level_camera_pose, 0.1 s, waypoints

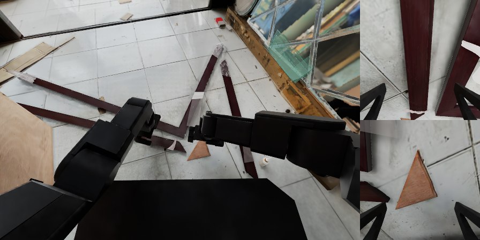R 106 673 275, 1 100 0, 99 -1 -16, 99. L -141 682 319, 0 100 1, 25 -1 97, 99. Base. Camera 752, 0 87 50, 100 1 0
R526668319501600500599499484099 L465671330500600501525499597099 B500500500

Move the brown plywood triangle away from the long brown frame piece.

R528670320499600500599501484099 L465670330500600502525498597099
